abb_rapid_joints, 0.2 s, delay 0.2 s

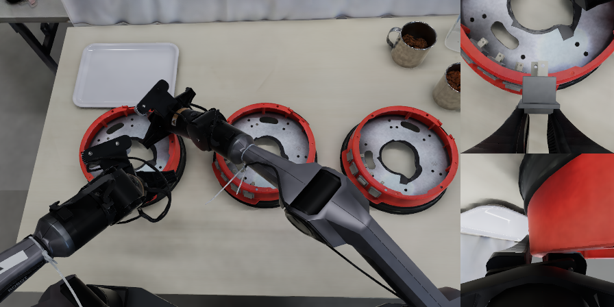R joints 51 153 -128 16 15 -18, 421 257 67, 45 68 -58, -83 55 0, 13. L joints -36 70 -38 24 57 -71, 212 242 150, 31 21 -93, 41 -91 -6, 16. Camera 0 1 853, 38 8 -92, 6 -100 -7
T_ROB_R: MoveAbsJ [50.9,153.3,-128.4,15.6,14.5,-18.0], vmax, fine, tool0;
T_ROB_R: g_MoveTo 12.7;
T_ROB_L: MoveAbsJ [-35.8,69.7,-38.2,24.2,56.9,-71.0], vmax, fine, tool0;
T_ROB_L: g_MoveTo 16.1;

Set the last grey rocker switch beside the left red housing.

T_ROB_R: MoveAbsJ [51.4,154.1,-127.8,15.3,15.6,-18.1], vmax, fine, tool0;
T_ROB_R: g_MoveTo 0.0;
T_ROB_L: MoveAbsJ [-39.3,76.6,-31.1,22.5,46.9,-87.1], vmax, fine, tool0;
T_ROB_L: g_MoveTo 8.8;
